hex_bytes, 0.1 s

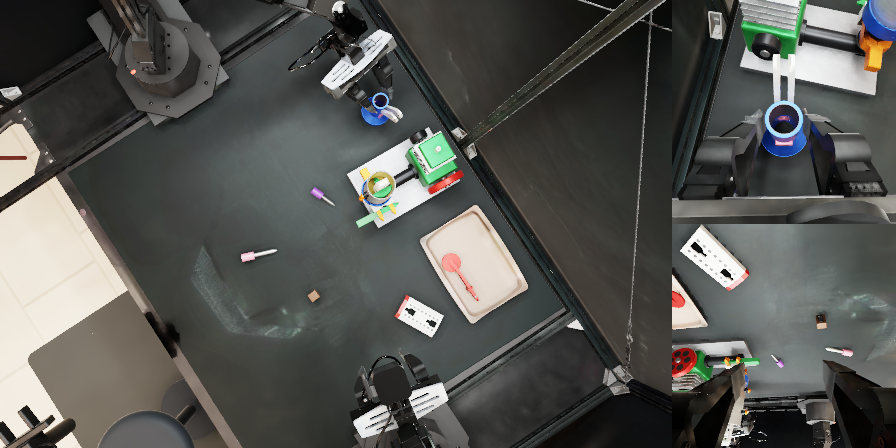R 78 863 -206, -22 82 53, -92 1 -40, 64. L 83 968 273, 40 78 -48, -74 -4 -67, 32. Camera 1059, 0 100 4, 100 0 0

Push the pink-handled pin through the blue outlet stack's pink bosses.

8008008008008008000AE91D88676E7BE81D857FFF
